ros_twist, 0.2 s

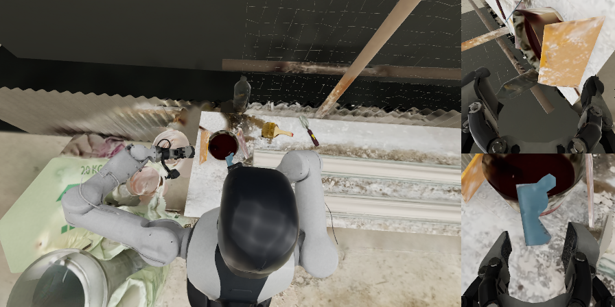R 349 29 91, 79 40 -46, 46 -89 2, 64. L 389 259 140, 22 -84 -50, 5 52 -85, 101. Camera 64 43 1172, 32 1 -95, 7 -100 1

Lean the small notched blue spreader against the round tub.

right_twist: {linear: {x: -0.023, y: -0.011, z: 0.132}, angular: {x: 0.00, y: 0.00, z: 0.00}}
right_gripper: {position: 0.064}
left_twist: {linear: {x: 0.000, y: 0.000, z: 0.000}, angular: {x: 0.00, y: 0.00, z: 0.00}}
left_gripper: {position: 0.102}
